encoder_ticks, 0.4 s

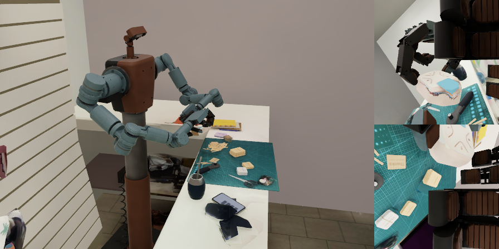R joints 151 -79 -4 54 -139 -50 5, 439 4 197, 39 30 -87, -59 -65 -49, 49, tips -68 -70 109, -89 -142 119, -55 -131 113, -14 -81 61, 6 -92 53. L joints -120 -84 -77 74 -74 -112 13, 380 66 173, 80 -60 8, -58 -80 -17, 89, tips -76 64 114, -94 164 114, -70 177 111, -12 82 61, 8 92 53. Camera 949 -1674 855, -32 88 -34, 94 35 0
3768,1152,2002,2665,468,1484,2102,49,-68,-70,109,-89,-142,119,-55,-131,113,-14,-81,61,6,-92,53,683,1092,1168,2889,1211,771,2197,89,-76,64,114,-94,164,114,-70,177,111,-12,82,61,8,92,53

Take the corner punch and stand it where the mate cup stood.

3784,1170,2006,2685,467,1492,2112,44,-69,-70,109,-89,-143,119,-55,-130,112,-14,-82,62,6,-92,53,694,1102,1161,2933,1194,757,2170,96,-77,63,115,-95,167,113,-72,181,110,-12,82,61,8,92,53
